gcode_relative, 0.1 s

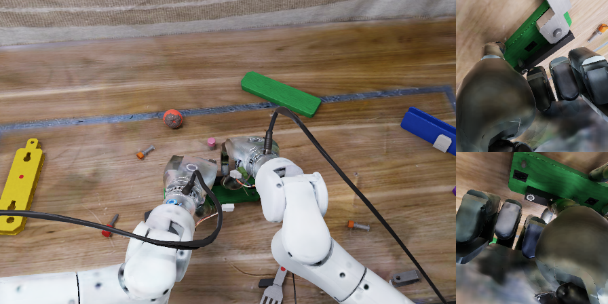R 557 -29 37, 12 33 -93, -96 28 -2, 0, tips -2 -155 236, -5 -159 237, 5 -144 145, 30 -140 147, 46 -147 132. L 534 8 21, 24 -1 -97, 97 -5 24, 48, tips -50 137 236, -49 196 234, -22 150 141, 1 149 140, 15 160 128. Camera 29 42 881, 57 -9 -82, -15 -99 0

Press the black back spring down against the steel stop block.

T1 G91 G1 X0.6 Y-0.4 Z0.1
T2 G91 G1 X0.4 Y0.1 Z-0.1 A0.0 B0.0 C0.0 S5.7
